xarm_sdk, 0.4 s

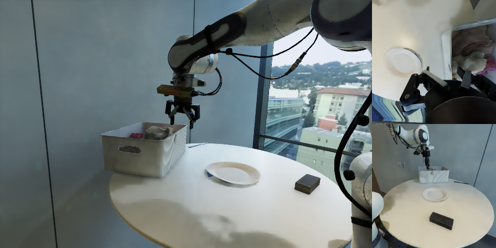R 620 -17 199, 14 -8 -99, 92 38 10, 87. Camera 35 477 339, 74 -65 -16, -66 -75 3
arm.set_servo_cartesian([619.9, -16.9, 198.6, 174.4, 7.0, 111.5])
arm.set_gripper_position(848)

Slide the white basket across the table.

arm.set_servo_cartesian([650.0, 44.0, 198.3, 173.4, 3.2, 116.6])
